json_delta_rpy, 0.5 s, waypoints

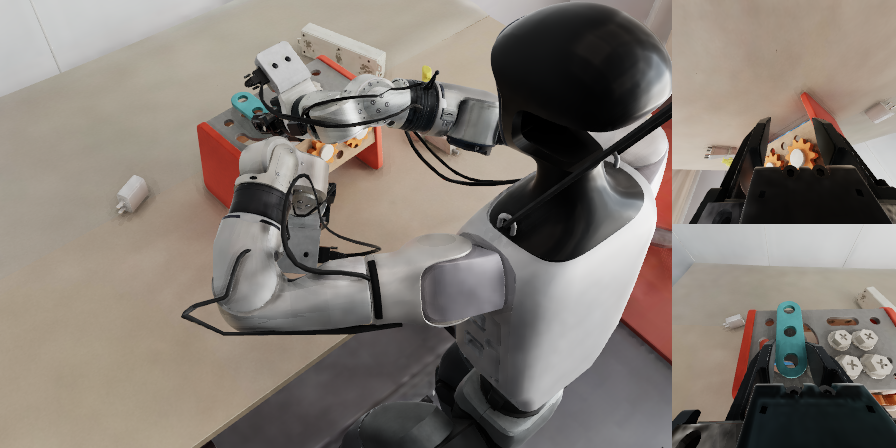R 391 125 183, 81 13 -58, 16 -99 0, 33. L 261 161 101, 35 -10 -93, 58 81 13, 47. Camera -220 415 780, 52 -35 -78, -55 -83 0

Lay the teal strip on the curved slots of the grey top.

{"right": {"position": {"x": -3.7, "y": 3.8, "z": -4.3}, "rotation": {"roll": 0.0, "pitch": -0.4, "yaw": 0.3}, "grip": 0.27}, "left": {"position": {"x": 0.0, "y": 0.0, "z": -0.1}, "grip": 0.60}}
